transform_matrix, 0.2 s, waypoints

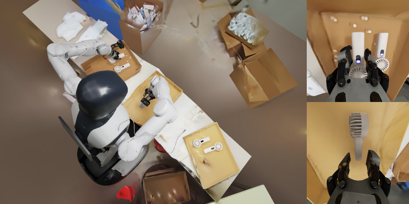R 353 12 67, -31 14 -94, -14 97 19, 50. L 410 460 75, 37 -6 -93, -16 -99 0, 35. Camera 72 -350 1423, 20 21 -96, 73 -68 0
right matrix: -0.941 -0.144 -0.307 0.353 -0.195 0.971 0.142 0.012 0.278 0.193 -0.941 0.067; gripper: 0.050
left matrix: 0.913 -0.165 0.374 0.410 -0.153 -0.986 -0.062 0.460 0.379 0.000 -0.925 0.075; gripper: 0.035

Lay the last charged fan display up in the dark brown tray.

right matrix: -0.939 -0.145 -0.311 0.350 -0.195 0.971 0.138 0.015 0.282 0.190 -0.940 0.039
left matrix: 0.917 -0.162 0.364 0.408 -0.149 -0.987 -0.064 0.462 0.370 0.004 -0.929 0.046; gripper: 0.017
